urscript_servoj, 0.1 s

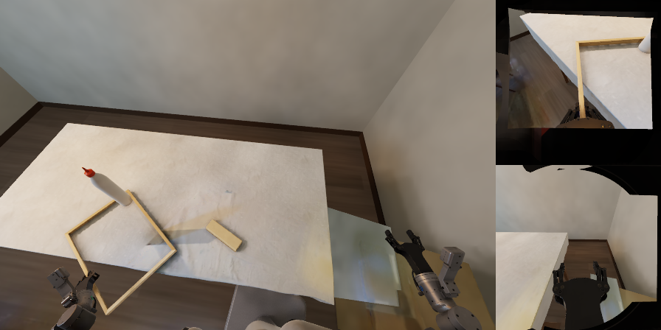R joints -1 7 35 -124 -7 49 56, 471 -324 216, 92 29 -26, 29 -96 -4, 72. L joints 72 29 -62 -89 -79 21 7, 12 801 20, 35 69 -64, 89 -45 0, 12. Camera 143 142 942, 53 16 -84, 29 -96 -1
servoj([-0.0184, 0.1258, 0.6076, -2.1605, -0.1142, 0.8557, 0.9743]) # right
rq_move(0) # right
servoj([1.2509, 0.5107, -1.0843, -1.5612, -1.3829, 0.3678, 0.1283]) # left
rq_move(211) # left

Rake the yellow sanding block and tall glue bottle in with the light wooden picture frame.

servoj([1.2764, 0.4678, -1.1074, -1.5271, -1.3664, 0.3611, 0.0611]) # left
rq_move(255) # left
